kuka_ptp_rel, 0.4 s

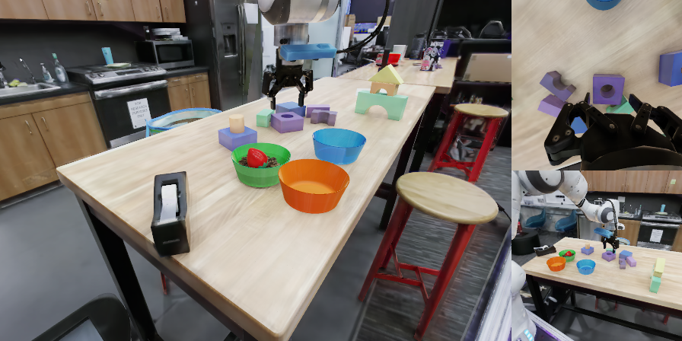R joints -1 24 -13 -102 7 127 5, 637 -142 62, 0 0 -100, 38 93 0, 89. Camera 153 425 266, 65 -58 -49, -68 -74 -1

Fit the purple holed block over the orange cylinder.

PTP_REL {A1 -0.07, A2 2.11, A3 0.15, A4 -0.39, A5 0.73, A6 2.41, A7 -0.39}
GRIP(88.4)
